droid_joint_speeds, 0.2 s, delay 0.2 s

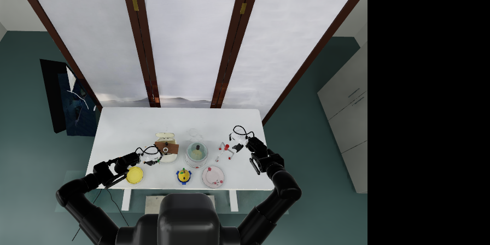R joints 115 -44 -60 78 -53 -6 12, 486 -300 195, -10 49 -87, 98 20 0, 41, tips -53 122 179, -56 183 195, -58 128 143, -77 133 132, -96 140 122. L joints -78 49 6 -96 95 -6 -3, 398 124 143, -19 -32 -93, 68 -73 11, 10, tips 38 121 197, 41 168 208, 43 126 150, 65 130 145, 85 133 139. Camera 22 -6 1269, 49 -1 -87, 0 -100 1

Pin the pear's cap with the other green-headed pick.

[0.00, 0.00, 0.00, 0.00, 0.00, 0.00, 0.00, 0.48, 0.000, 0.000, 0.000, 0.000, 0.000, 0.000, 0.000, 0.000, 0.000, 0.000, 0.000, 0.000, 0.000, 0.000, 0.000, -0.05, -0.57, -0.05, -0.24, -0.01, -0.08, 0.47, 1.00, 0.000, 0.000, 0.000, 0.000, 0.000, 0.000, 0.000, 0.000, 0.000, 0.000, 0.000, 0.000, 0.000, 0.000, 0.000]
